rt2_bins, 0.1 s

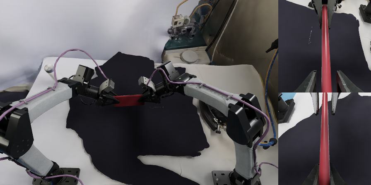R 331 26 171, -21 85 -49, 96 8 -27, 9. L 324 139 178, -7 -89 -46, -96 -7 26, 25. Camera -6 19 816, 50 2 -86, 2 -100 -1

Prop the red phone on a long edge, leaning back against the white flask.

0 128 128 128 128 128 128 255 128 128 129 128 128 128 255
